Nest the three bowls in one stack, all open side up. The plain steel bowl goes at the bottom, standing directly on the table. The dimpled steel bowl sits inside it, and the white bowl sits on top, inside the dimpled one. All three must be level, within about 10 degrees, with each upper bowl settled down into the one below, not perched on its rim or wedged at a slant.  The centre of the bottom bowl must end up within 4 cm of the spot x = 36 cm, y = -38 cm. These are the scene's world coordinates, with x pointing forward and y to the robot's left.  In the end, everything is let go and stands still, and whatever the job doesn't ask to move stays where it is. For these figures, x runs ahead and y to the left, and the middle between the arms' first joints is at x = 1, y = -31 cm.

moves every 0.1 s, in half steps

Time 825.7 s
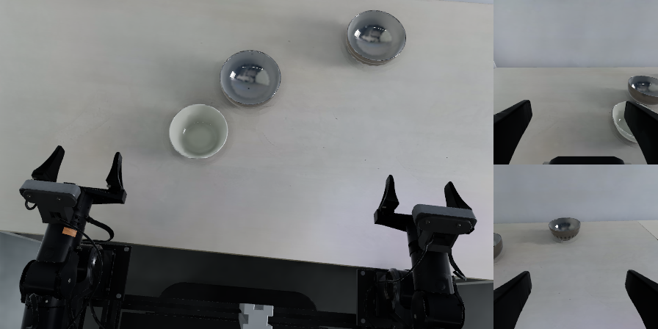C572 R582686305511530595599500489100 L432683318511519597599502488100

L507484505492504500500
L515468509484506499500
L534438535469512500488
L550416557457518500488
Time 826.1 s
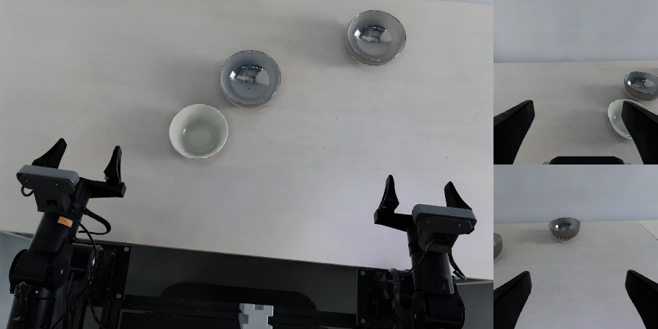C572 R582686305511530595599500489100 L434677321515531594599501484091

L568420587451522500487
L577434603449522502492
L585468615450522504489
L587490617453520503492
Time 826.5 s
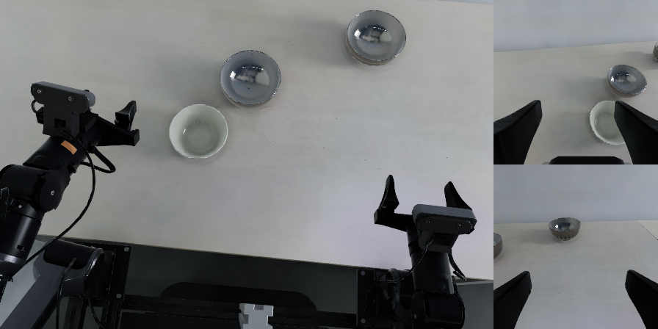C572 R582686305511530595599500489100 L446666337524556579596498472076

L591516616455518503491
L594532610458518504494
L596552603460518504491
L595564596462518505494
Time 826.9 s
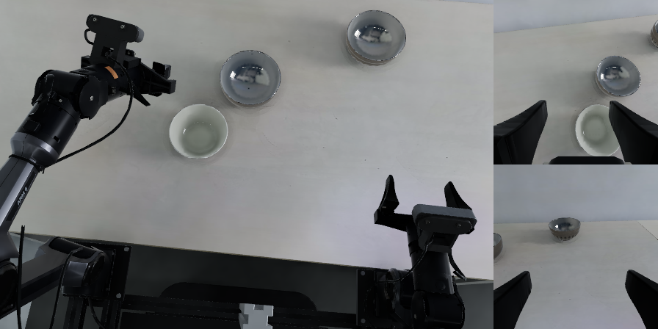C572 R582686305511530595599500489100 L459672354528573562594493465066

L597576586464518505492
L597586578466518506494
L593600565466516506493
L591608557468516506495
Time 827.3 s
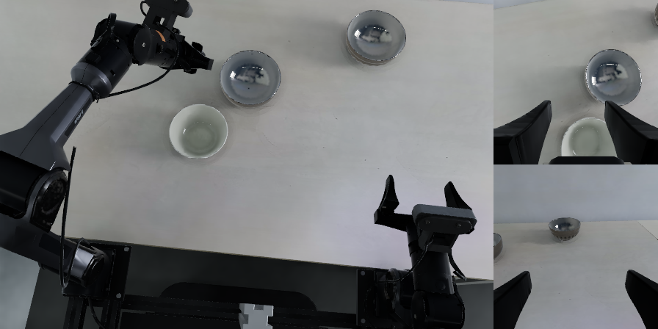C572 R582686305511530595599500489100 L475688369530586541590489458055

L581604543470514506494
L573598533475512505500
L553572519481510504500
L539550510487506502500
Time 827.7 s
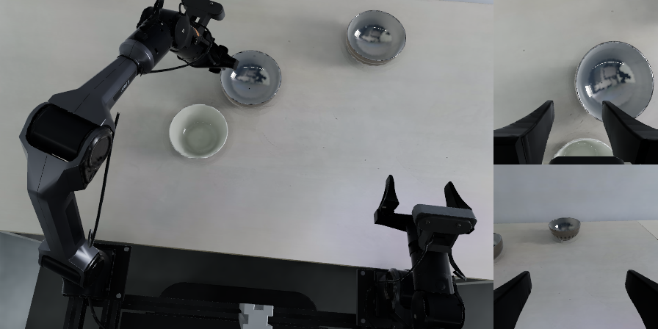C572 R582686305511530595599500489100 L484703375529591528588486454051

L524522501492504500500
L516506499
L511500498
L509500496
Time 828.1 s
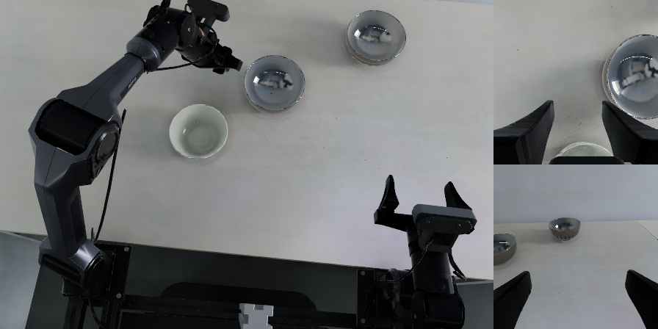C572 R582686305511530595599500489100 L486706375528592526587486454051

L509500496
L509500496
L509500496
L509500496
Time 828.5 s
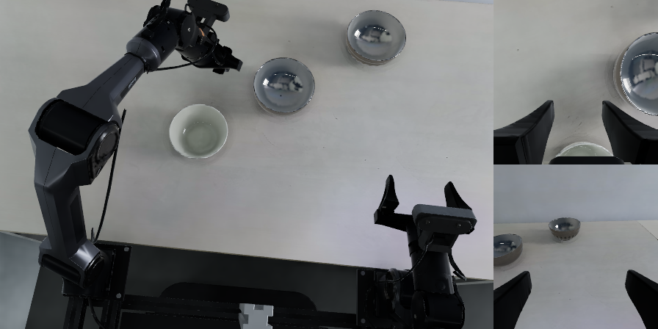C572 R582686305511530595599500489100 L486706375529592526587486454051

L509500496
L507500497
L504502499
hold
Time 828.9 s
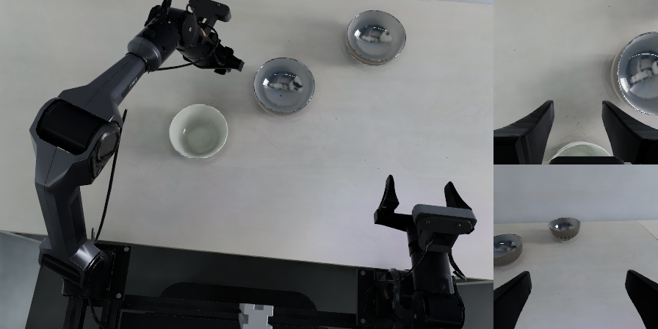C572 R582686305511530595599500489100 L487706375529592525587485454051

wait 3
R501482506496500501500 L524504501502504498500
R500462510489500502500 L546508503505508497500
R503424537480502506490 L593518506509516494490
R506396560474502507490 L626528511512520490490
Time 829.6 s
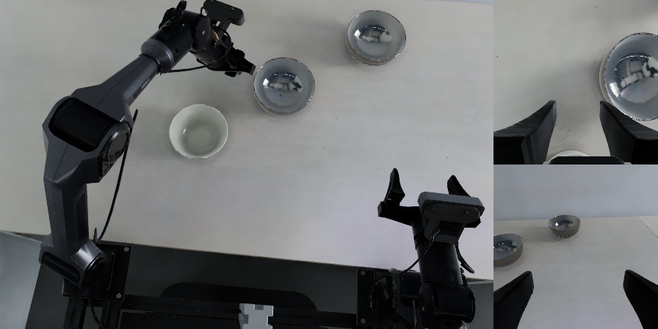C572 R582680308510538592599501488093 L496708375532592524584484448044

R510394592472502509488 L611544518512516490490
R511406610469502510492 L581556524509510494494
R514436627469502510490 L548556526507504497494
R516456636470502508493 L527550530507500497500
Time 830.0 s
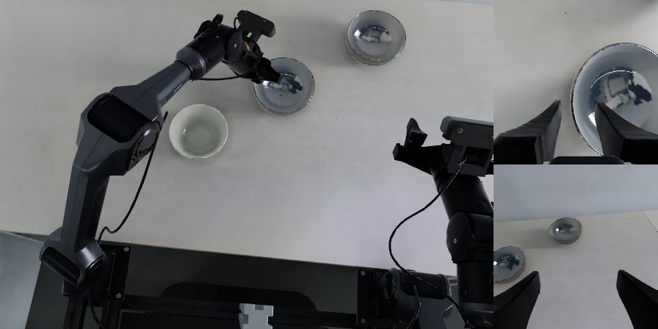C572 R584665326509554584599505487079 L510719376536590524580484442034

R521480643472502509491 L518532524505498497500
R522496645472502509494 L512518521505498497500
R523518643474502509492 L509504516505498497481
R523536641474502509494 L506496511505500497481
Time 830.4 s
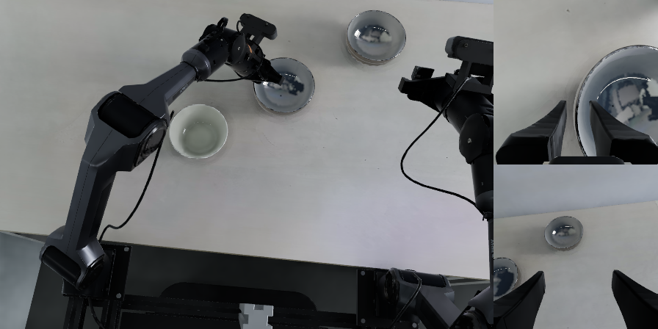C572 R587666350506569572599507485069 L511723378536590524580484443020

R524550635478502508492 L504494509504498499476
R525560631478500508494 L504494509504500499484
R525574623480500508493 L502494509504500499494
R524584615480500508495 L500494508504500499494
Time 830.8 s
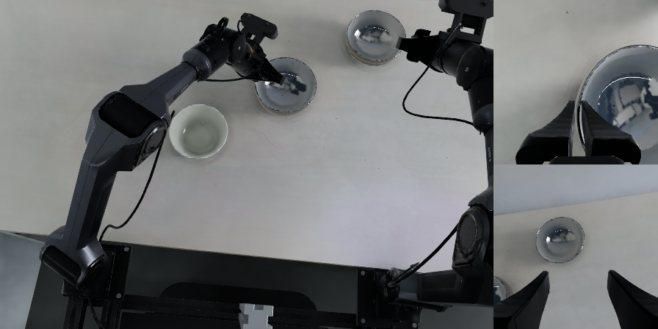C572 R591678371503578563598510483060 L511723379536590524580484443006

R522596606480500508493 L501474506504498499494
R521602600480500508495 L501454506
R520600584482500507494 L501438506
R519594569485500505500 L502422509
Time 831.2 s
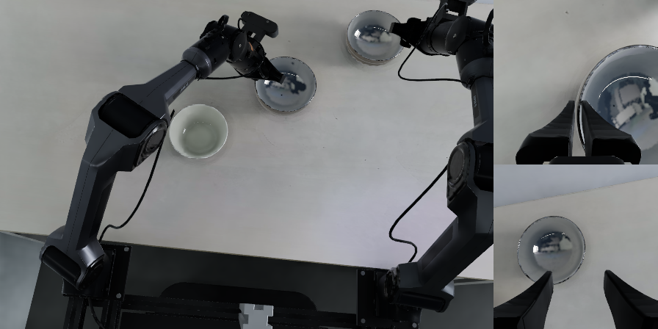C572 R593696387500585553597512481052 L511720378535591523580484442006

R515568548491500504500 L502432509507498497494
R512546533493500503500 L502450509507498497494
R507520518 L501468506505498497494
R506502511 L501476506
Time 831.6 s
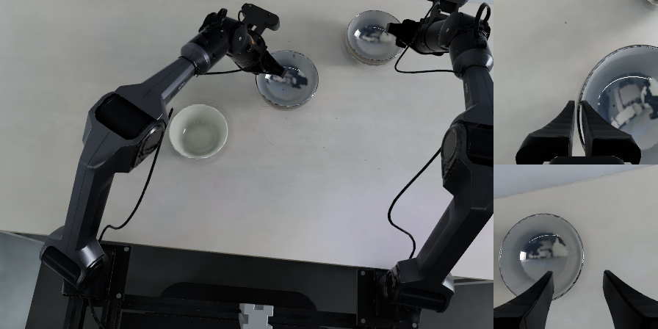C572 R595705391498587549597513480051 L511716379535591524580484442006

R505496507 L501476506
R505496505 L500474508505498497494
R504496503 L502474509505498497494
R504498503 L502474509505498497494
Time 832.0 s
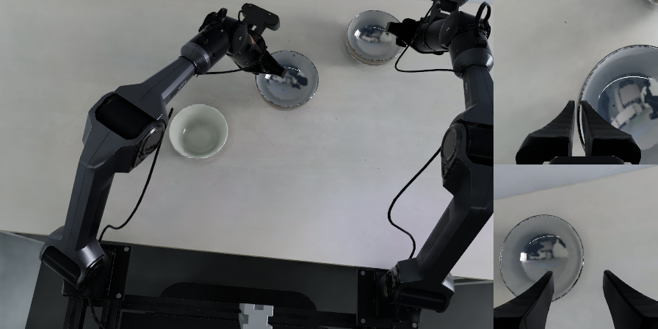C572 R595705392498587549597513481051 L511716379535591524580484442006

R504498503 L500476508505498497494
R505498503 L501478506505498497494
R505498503 L501480506505498497494
R504498503 L501480506505498497494
R504498503 L500478508505498497494
R504498503 L501480506505498497494
R505498503 L501478506505498497494
R505498503 L501478506505498497494
R504498503 L501480506505498497494
R504498503 L500480508505498497494
R503498505 L501480506505498497494
R504510511 L506480489505502497494
R507522518 L512482472505506497494
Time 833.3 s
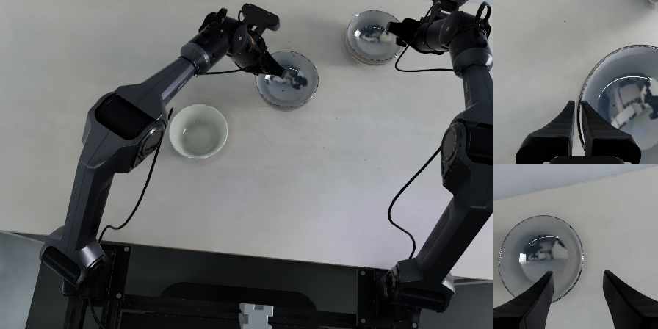C572 R595706392498587549597513480051 L511716377535591523580484442006

R508548530500500500489 L523484437502516498494
R512564543502500500489 L534486411503524496494
R510562545504500501488 L538500410505524497494
R508550540504500501492 L537512418505522495494
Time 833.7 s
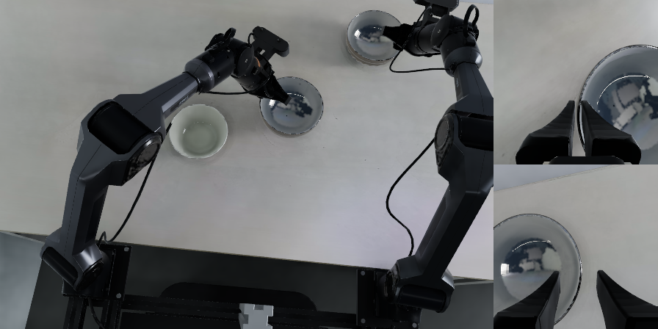C572 R596715396497588547597513480038 L514717364536592517573484434006

R506528532504500499494 L523522454505514495494
R505512525 L514526482505506495494
R503500517504500499481 L508514502507500493494
R502496513504500499482 L504510511507498495494
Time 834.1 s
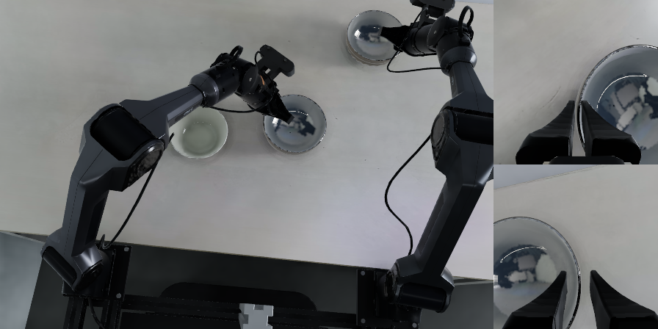C572 R596720399497588547597514480019 L517723357538591515568483429006

R502494509504500499476 L502504511505498495494
R502494509504500499484 L500498508
R502496509504500499494 L498498508
R500494508504500499494 L498498508
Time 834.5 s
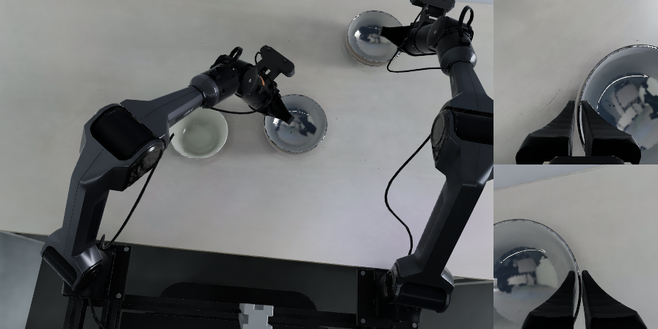C572 R596720399497588548597514480006 L518723357539591515568483428006

R502494509504500499494 L498498508
R500494508 L499498506
R500494508 L499498506
R500476508 L499498506
R500458508 L496498507
R498414502 L496498507
R492374498 L499498506
R470362476506502499494 L499498506
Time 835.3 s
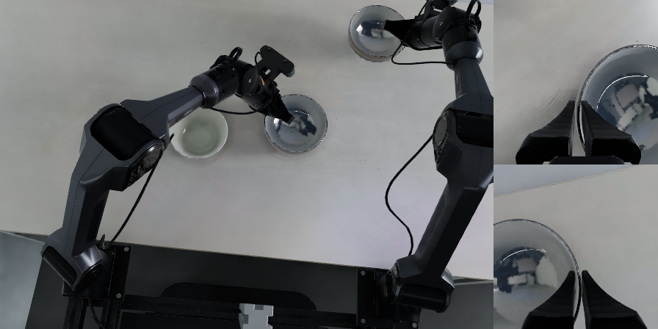C572 R595711398497589546597514480006 L518723357539591516568483428006

R450370453506502499494 L497498505
R445412448 L497498505
R449452451 L499498506
R471480470 L497498505
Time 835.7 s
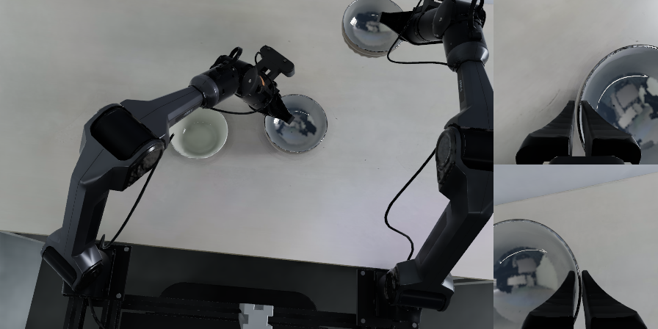C572 R587697391497588547597514481006 L518723357539591516568483428006

R488488487 L499498506
R500486500 L499498506
R501482504507502497494 L497498505
R501480506507502497494 L497498505
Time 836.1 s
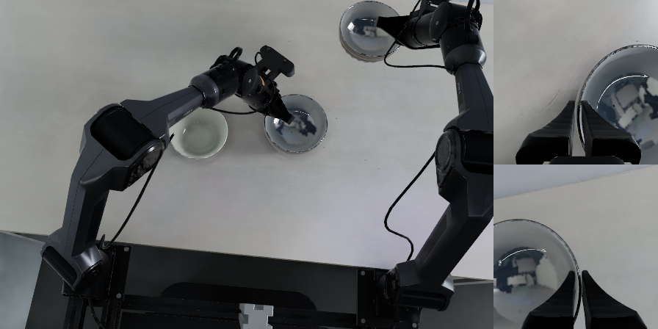C572 R586698389497589546597513480006 L518723357539591516568483428006

R501480506506502499494 L499498506
R501482506506502499494 L499498506
R501482506506500499494 L497498505
R499482506506500499494 L497498505
R499480506506500499494 L499498506
R499482506506502499494 L497498505
R499482506506502499494 L497498505
R499480506506500499494 L499498506
R491482496506496499494 L499498506502498500524
R478482487506492499494 L497498505502498500524
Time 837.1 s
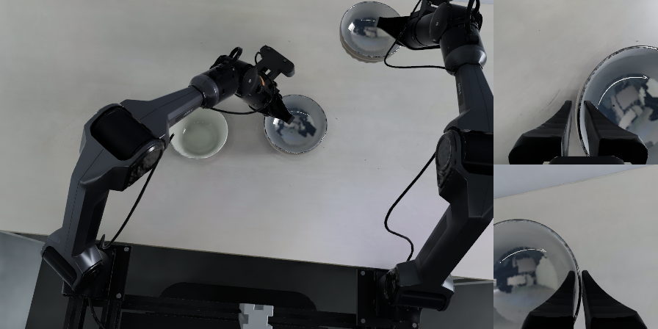C572 R586698388498589546597513480006 L518723357539591516568483428020

R456484467506482499494 L497498505502498500516
R432486452506474499494 L497498505
R418486441506470499494 L493476505
R414486438506468501494 L487456502
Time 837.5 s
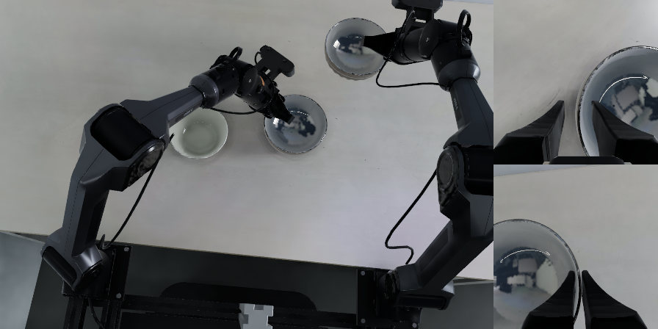C572 R576698379491589545599513494006 L518722357539591516568483429028

R414486438506468501494 L457430491500496498508
R416488439506468501494 L426408483498490498508
R416490439504468501494 L383432475495482497509
R416490439504468501494 L357462470491478494505
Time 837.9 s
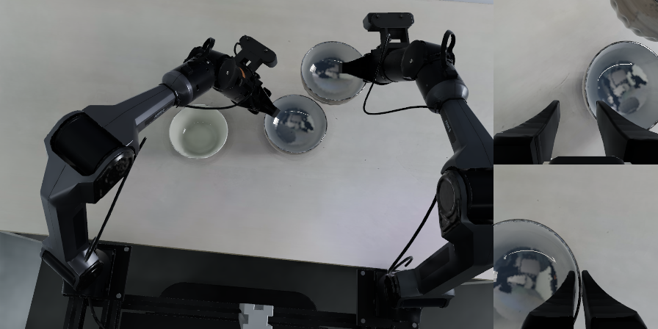C572 R563698367483589541598513512006 L506710354540590517572481433039

R420496439504470501494 L346488463489476494507
R426500443504472501494 L345496467491474492505
R434510450504474501494 L349498470493474493506
R440516455506478501494 L351500471495474493500
